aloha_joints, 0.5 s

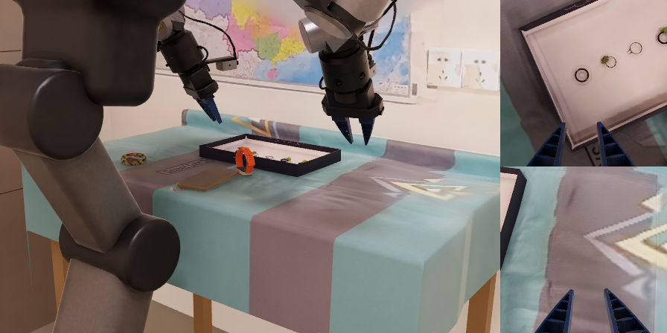R joints -13 -68 29 -115 -37 52 -51, 400 -298 112, 52 9 -85, 18 -98 0, 28. L joints -49 52 -60 -106 -139 -59 -134, 435 129 102, 45 -19 -87, -41 -91 0, 28. Camera -741 -905 398, 76 60 -26, 62 -79 0
[-0.856, 0.913, -1.054, -1.846, -2.428, -1.026, -2.335, 0.28, -0.233, -1.193, 0.513, -2.016, -0.647, 0.915, -0.895, 0.28]

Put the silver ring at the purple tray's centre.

[-0.510, 1.056, -0.809, -2.103, -2.619, -1.120, -2.521, 0.28, -0.233, -1.193, 0.513, -2.016, -0.647, 0.915, -0.895, 0.28]
